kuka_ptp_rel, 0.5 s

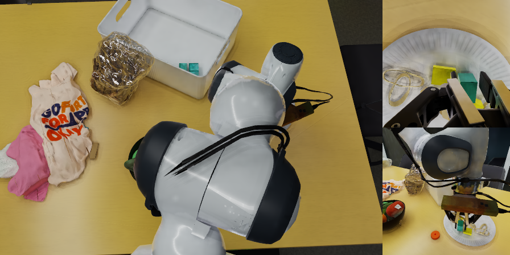R joints -15 7 -18 -137 6 143 -54, 416 -273 40, -1 1 -100, -28 96 1, 34. Camera -2 -5 1014, 40 -5 -92, -14 -99 0

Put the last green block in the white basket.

GRIP(34.7)
